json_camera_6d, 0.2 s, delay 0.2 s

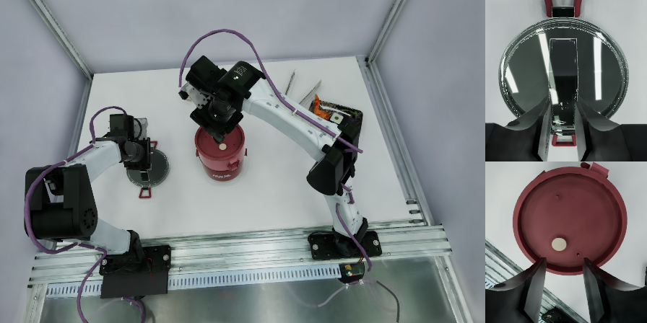R -58 -76 786, -30 22 93, 59 -72 36, 44. L -324 13 960, 1 5 100, 100 -5 -1, 24. Camera 888, -2 -46 -89
{"right": {"position": [-0.058, -0.076, 0.786], "rotation": [-0.751, -0.655, -0.082, 0.590, -0.722, 0.362], "gripper": 0.044}, "left": {"position": [-0.324, 0.013, 0.960], "rotation": [-0.045, -0.998, 0.051, 0.999, -0.046, -0.008], "gripper": 0.024}}

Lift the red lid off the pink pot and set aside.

{"right": {"position": [-0.062, -0.062, 0.799], "rotation": [-0.753, -0.654, -0.065, 0.593, -0.719, 0.362], "gripper": 0.044}, "left": {"position": [-0.326, 0.016, 0.965], "rotation": [-0.044, -0.997, 0.056, 0.999, -0.044, 0.008], "gripper": 0.000}}
